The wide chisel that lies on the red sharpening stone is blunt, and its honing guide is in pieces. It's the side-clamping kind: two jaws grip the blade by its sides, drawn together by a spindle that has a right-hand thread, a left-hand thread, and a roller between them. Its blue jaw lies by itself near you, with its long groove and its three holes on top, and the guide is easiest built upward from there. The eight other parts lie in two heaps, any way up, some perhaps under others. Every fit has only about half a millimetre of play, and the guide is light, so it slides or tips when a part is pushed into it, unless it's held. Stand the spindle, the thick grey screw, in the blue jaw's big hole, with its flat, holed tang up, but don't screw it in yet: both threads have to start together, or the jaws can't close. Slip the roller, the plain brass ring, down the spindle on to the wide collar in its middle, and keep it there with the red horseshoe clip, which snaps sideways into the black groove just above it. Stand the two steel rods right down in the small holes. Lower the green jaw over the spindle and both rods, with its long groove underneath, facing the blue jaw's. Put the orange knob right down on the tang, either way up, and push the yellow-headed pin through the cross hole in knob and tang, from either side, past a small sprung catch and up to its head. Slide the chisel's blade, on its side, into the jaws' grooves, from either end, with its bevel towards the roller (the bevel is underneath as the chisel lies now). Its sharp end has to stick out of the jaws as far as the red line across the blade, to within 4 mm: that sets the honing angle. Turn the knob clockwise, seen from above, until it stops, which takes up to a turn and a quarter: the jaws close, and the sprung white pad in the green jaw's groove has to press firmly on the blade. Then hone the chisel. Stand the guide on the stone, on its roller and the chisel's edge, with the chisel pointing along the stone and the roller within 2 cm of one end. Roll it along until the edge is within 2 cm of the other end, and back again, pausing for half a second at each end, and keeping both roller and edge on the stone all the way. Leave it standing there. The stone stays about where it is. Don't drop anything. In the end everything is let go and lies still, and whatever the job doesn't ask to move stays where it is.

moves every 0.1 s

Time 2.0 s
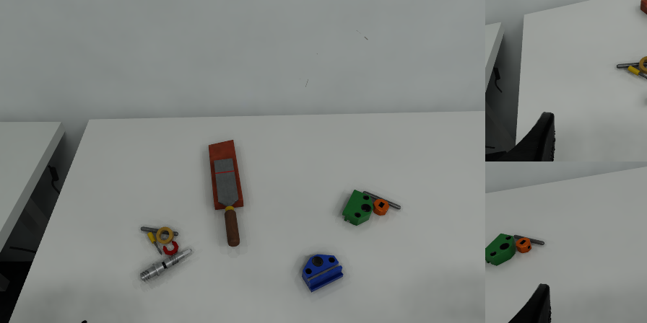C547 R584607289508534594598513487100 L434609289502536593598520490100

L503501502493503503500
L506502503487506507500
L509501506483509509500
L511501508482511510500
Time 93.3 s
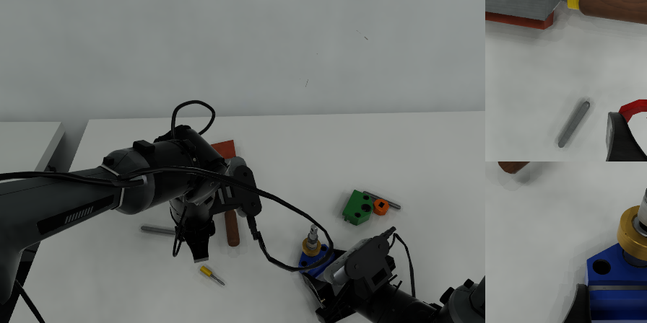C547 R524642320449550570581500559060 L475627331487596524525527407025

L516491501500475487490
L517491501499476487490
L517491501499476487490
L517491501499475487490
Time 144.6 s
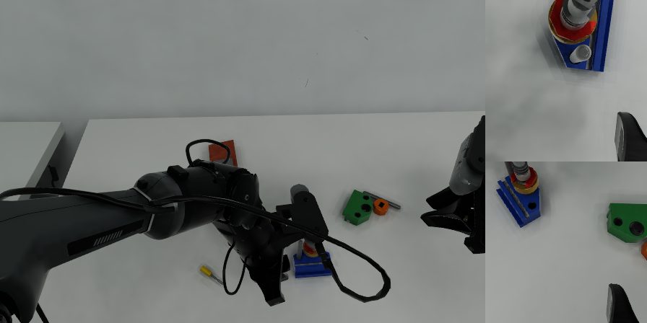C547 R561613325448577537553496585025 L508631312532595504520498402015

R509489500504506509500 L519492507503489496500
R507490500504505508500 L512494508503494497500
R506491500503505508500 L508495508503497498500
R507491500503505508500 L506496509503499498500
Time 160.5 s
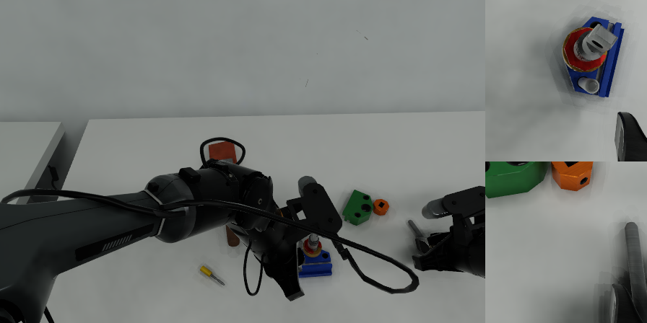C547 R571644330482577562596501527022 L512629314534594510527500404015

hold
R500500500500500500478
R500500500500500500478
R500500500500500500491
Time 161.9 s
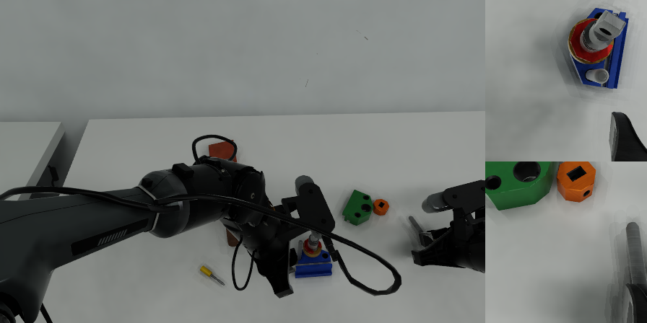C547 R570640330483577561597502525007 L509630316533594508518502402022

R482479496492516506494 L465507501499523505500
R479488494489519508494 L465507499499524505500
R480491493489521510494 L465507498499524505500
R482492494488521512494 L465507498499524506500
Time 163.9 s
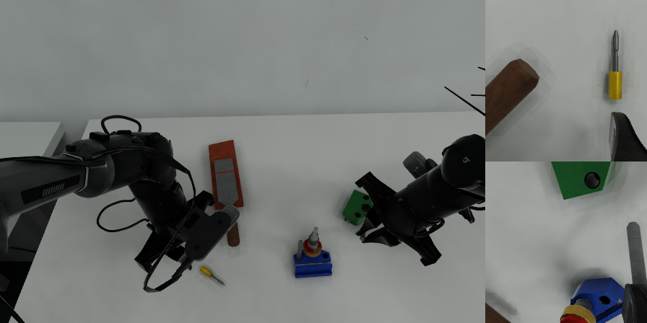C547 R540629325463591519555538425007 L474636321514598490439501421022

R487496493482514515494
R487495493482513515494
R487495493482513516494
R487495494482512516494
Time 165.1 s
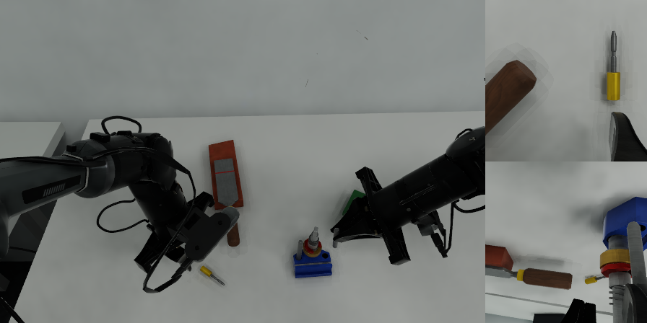C547 R529626324431573500513512402007 L474636320514598489439500421022

R491493495486507512494
R491493496486506512494
R494494496490504509494
R497495496494502506494
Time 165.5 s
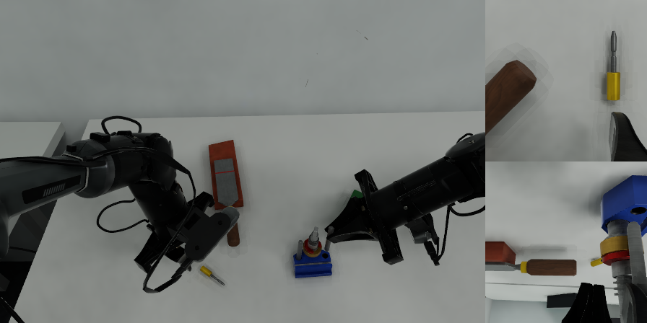C547 R527626323425566497506502400007 L474636320514598489439500421022

R499495497496501503494
R500496496497500502494
R500497496497500502494
R500497496497500502494
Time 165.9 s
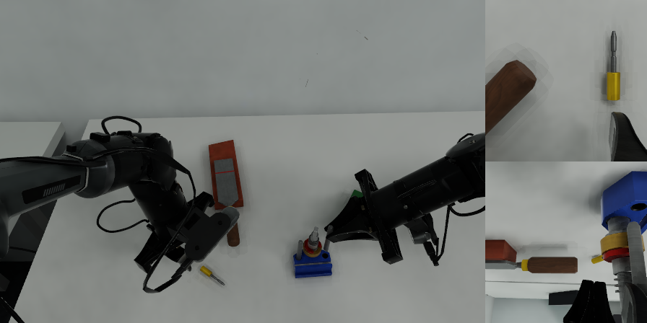C547 R527625323424565496506501400007 L474636320514598489439500421022

R500497496498500502494
R500498497
hold
hold
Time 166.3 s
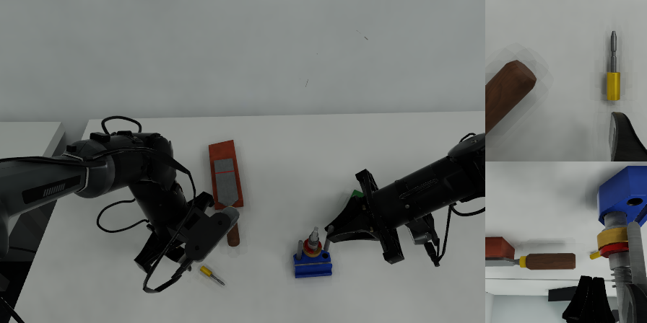C547 R527624323423564496506500400007 L474636320514598489439500421022

hold
hold
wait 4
R500502500
R500505500
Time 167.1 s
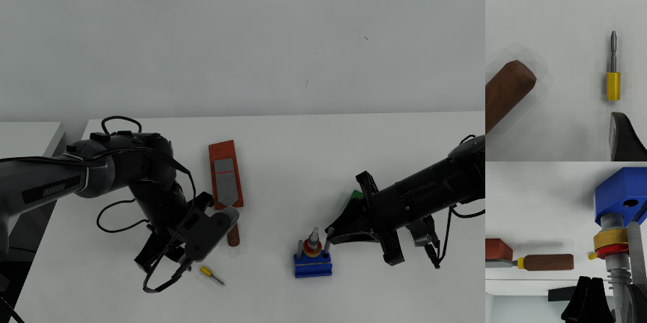C547 R526625322423564495506499400007 L474636320514598489439500421022

R501505500
R501508500
R501510501
R501510501
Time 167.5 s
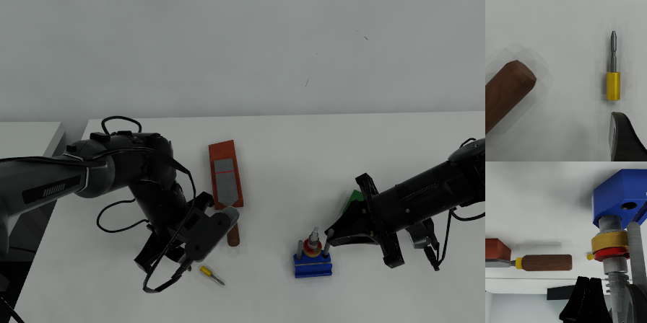C547 R526626322423563495506500400007 L474636320514598489439500421022

R501508502
R501506502
R501506502
R501505502
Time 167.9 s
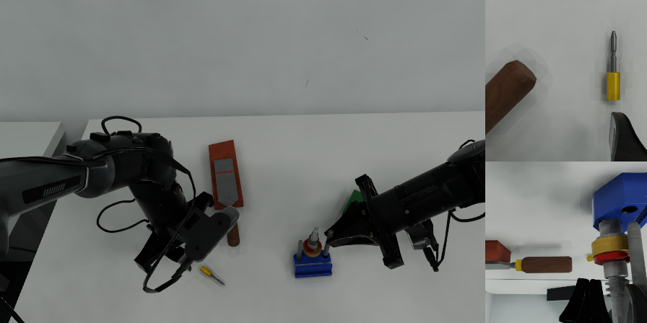C547 R526626322423563495506500400007 L474636320514598489439500421022

R501505502
R501504501
R500503501
hold
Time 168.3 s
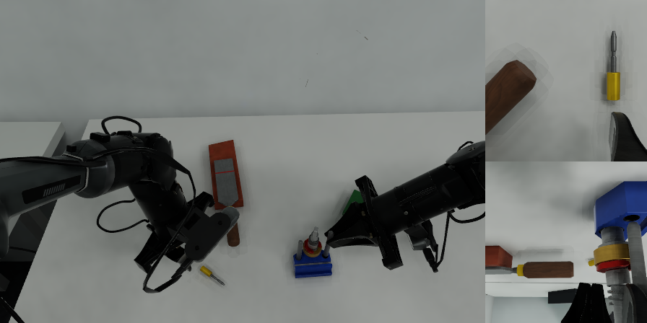C547 R527627322423564496506500400007 L474636320514598489439500421022

hold
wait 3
R500501500
hold
hold
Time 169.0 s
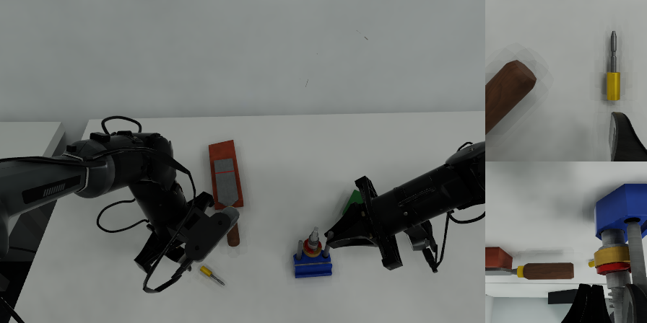C547 R527628322423564496506500400007 L474636320514598489439500421022

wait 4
R499502499
R498504499
R499507499
R499509499
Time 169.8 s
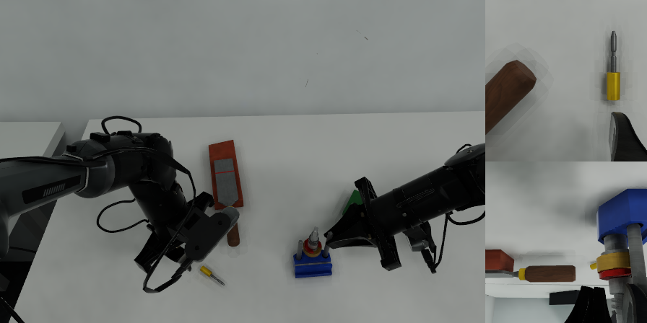C547 R527629323423564496505500400007 L474636320514598489439500421022

R499509499
R499509499
R499506499
R499507498
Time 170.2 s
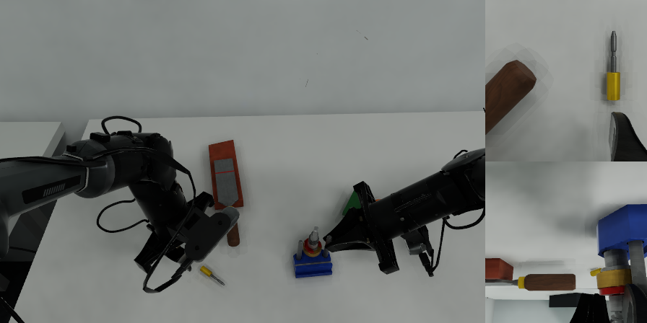C547 R527632323423564496505500400007 L474636320514598489439500421022

R499508498
R499506498
R499503499
R499502499
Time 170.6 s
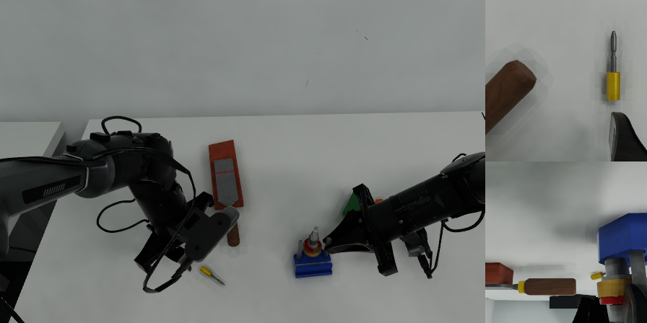C547 R527633323423564496505500400007 L474636320514598489439500421022

R499502499
R499502498
R499502498
R499502498
R500501499
R500501498
R500501499
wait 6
R500501499500499500514
R500501499500499500511
R500501499500499500508
R501498501
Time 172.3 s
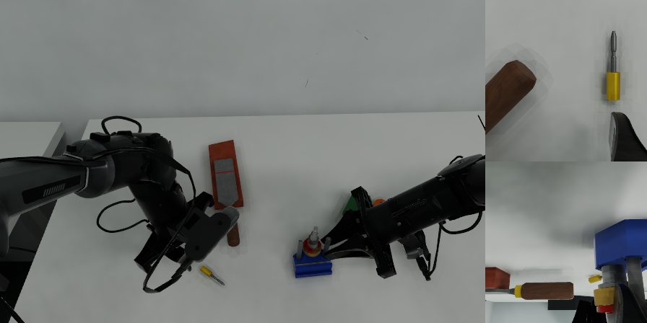C547 R526634322423564495506499400017 L474636320514598489439500421022

R501497501
R501497501
R500497501
R500497501
R511488502501500499500
R523480503502499498500
R523482506505496492540
R517489509508493487540
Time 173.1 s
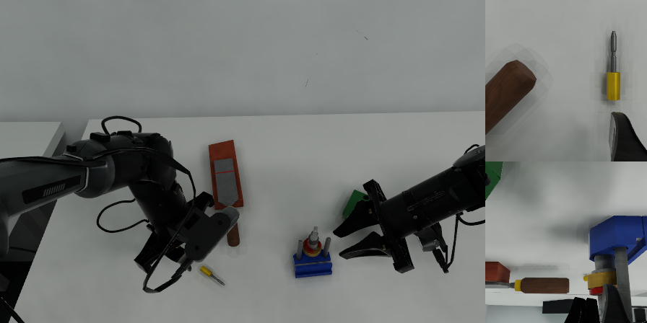C547 R532630322427568494510502400041 L473636320514598489439500421022

R511495512511491483527
R508499513512490481507
R507500514513490481500
R507500515513491481500
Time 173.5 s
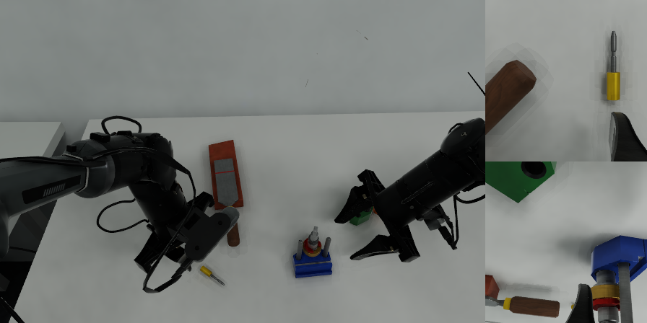C547 R535631325442582494524510403057 L473636320514598489439500421022

R507500515514491481500
R507500516514491481500
R507499516514491481500
R507499516514491481500
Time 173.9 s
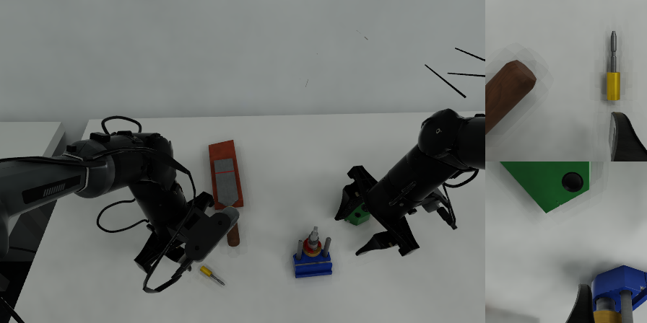C547 R537632327461592499538515409057 L473636320514598489439500421022

R507498517515491481500
R507497517515491481500
R506497518515491481500
R506497518515491482500
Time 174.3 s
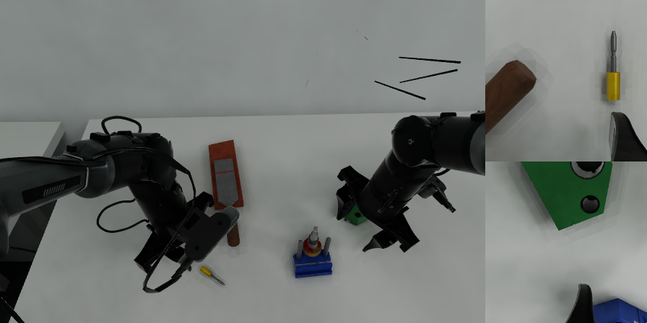C547 R539633330482598507553515417057 L473636320514598489439500421022

R506497518515490482500
R506497518515490482500
R505497518515490482500
R504497518515490482500
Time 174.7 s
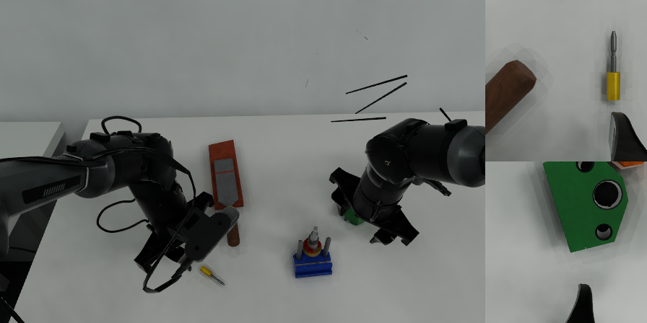C547 R542633333502598520566514426057 L473636320514598489439500421022

R504499517514490482500
R504501516513490482500
R505503514512490483500
R505503512511491483500
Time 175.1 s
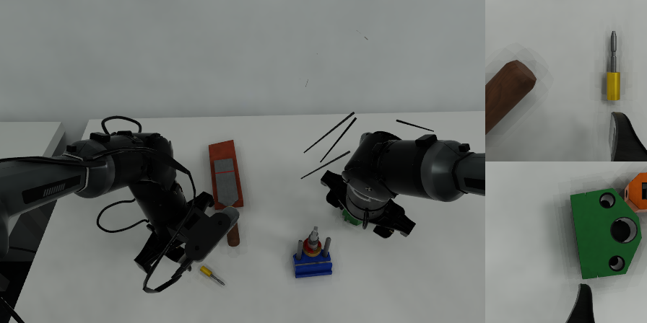C547 R543633338518592534577509437057 L473636320514598489439500421022

R504503508508493487500
R504503508508493487500
R504503508509492486500
R504503507508493488500
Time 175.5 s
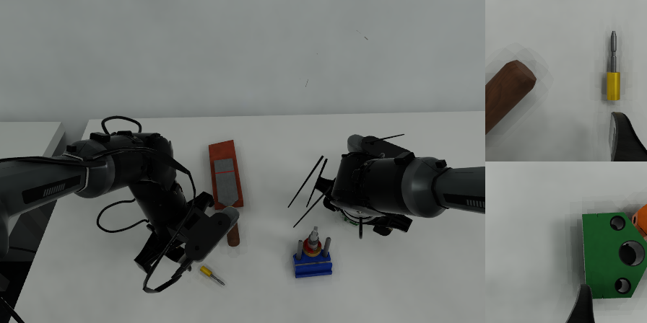C547 R544633340527585545583503445057 L473636320514598489439500421022

R503503504505496492500
R502502502502499496500
R502502500
R502502500
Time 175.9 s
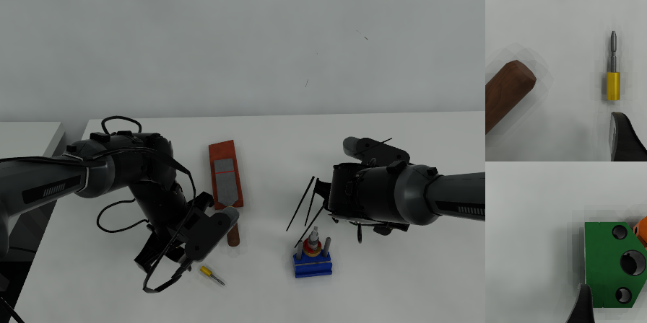C547 R545634341529583548585501447057 L473636320514598489439500421022

R501502500
R501502500
hold
hold
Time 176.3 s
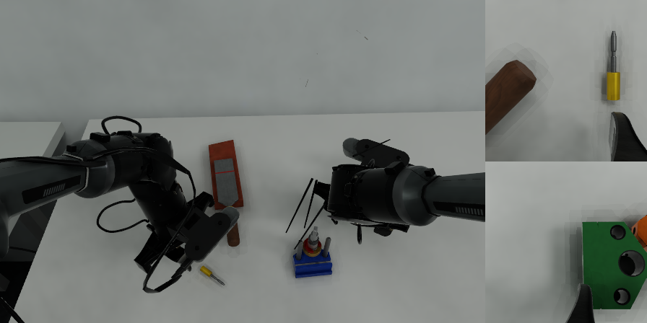C547 R545634341530582548585500447057 L473636320514598489439500421022

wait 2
R501504507
R502508513
R501509517
R501507518
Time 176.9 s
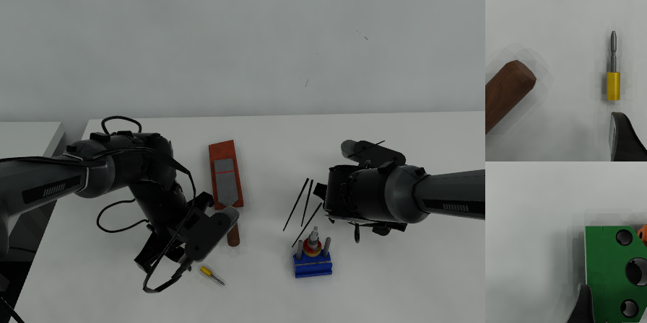C547 R546637343532582547584498446057 L473636320514598489439500421022

R500503514
R500503511
R500504509
R500506508
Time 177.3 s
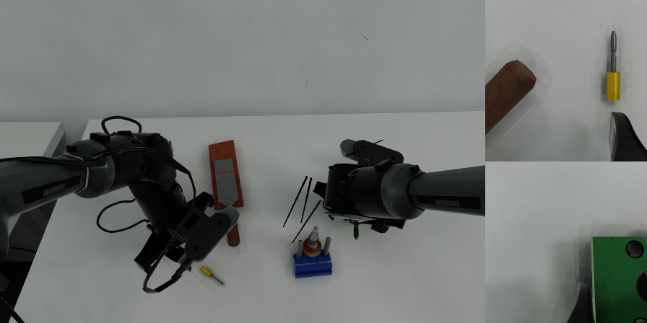C547 R546639345532582547585498447057 L473636320514598489439500421022

R500506508
R500506507502500503500
R500506507502500503500
R500503506
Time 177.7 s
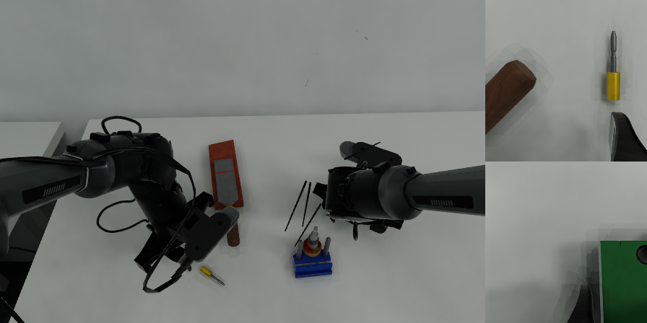C547 R546641347530582548585500447057 L473636320514598489439500421022

R501502503
R501501502
R501501502
R501501502
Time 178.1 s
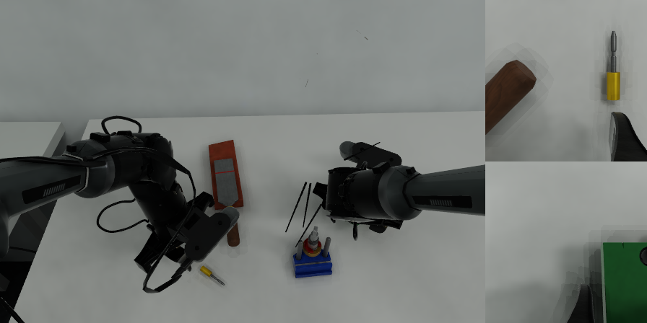C547 R546642347530582549585500447057 L473636320514598489439500421022

R501501501
hold
hold
R500500500500500500460
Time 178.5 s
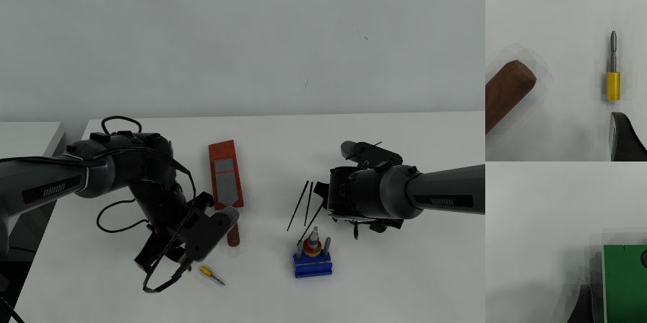C547 R546642347529582549585501447051 L473636320514598489439500421022

R500500500500500500460
R500500500500500500460
R500500500500500500460
R500500500500500500460
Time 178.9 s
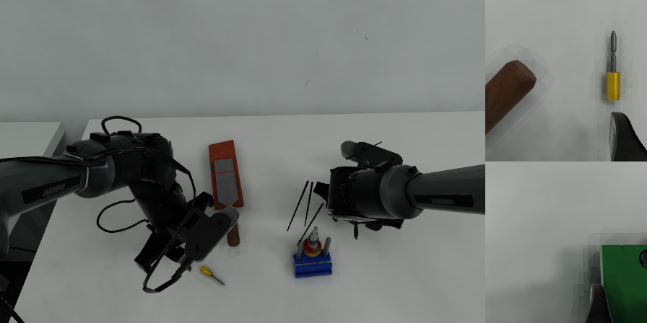C547 R546642347529582549585501447044 L473636320514598489439500421022

R500500500500500500460
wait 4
R500485499498498499490
R500471498496497498490
R498469496492491496490
R495472496490486496490
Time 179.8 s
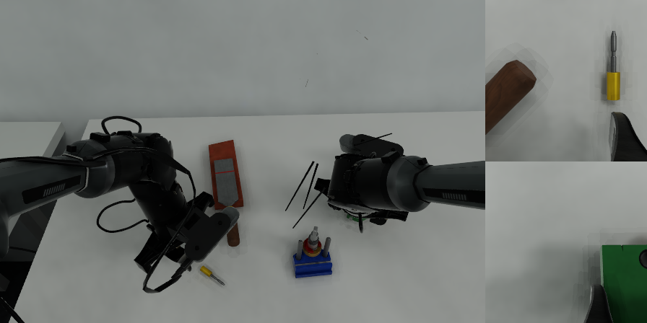C547 R546637346529584545588495453044 L473636320514598489439500421022

R493480495488482496490
R492484494488481496490
R492485494488480497490
R491484495488480498490
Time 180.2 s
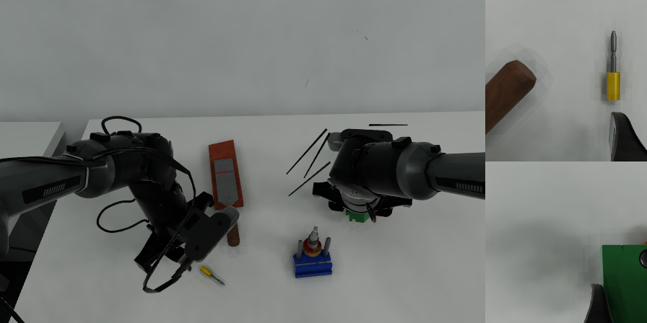C547 R545634344524589538595485474044 L473636320514598489439500421022

R491484495489479499490
R490484495489479500490
R490484495490478501490
R490484495490478502490
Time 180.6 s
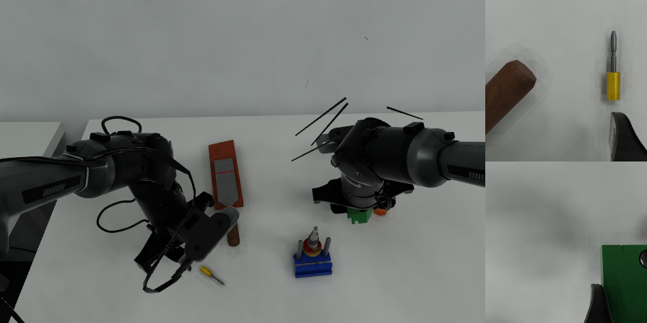C547 R543632341518594530598482500044 L473636320514598489439500421022

R490483496491478504490
R489483496492477504490
R488484496493477505490
R488484495493477506490
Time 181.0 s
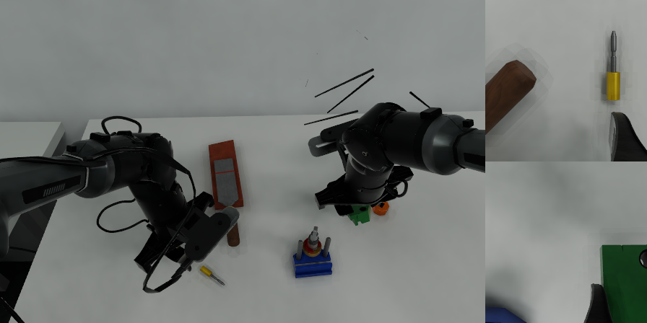C547 R541629339508597523595486526044 L473636320514598489439500421022

R489484495494477507490
R489483496495476507490
R488482496496476508490
R487482497497476508490
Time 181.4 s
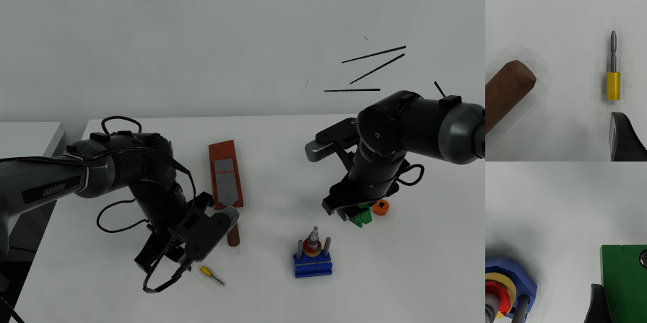C547 R539627337498599515586494550044 L473636320514598489439500421022

R487482497498476509490
R488483496499476510490
R488483496499476511490
R488483496500476511490
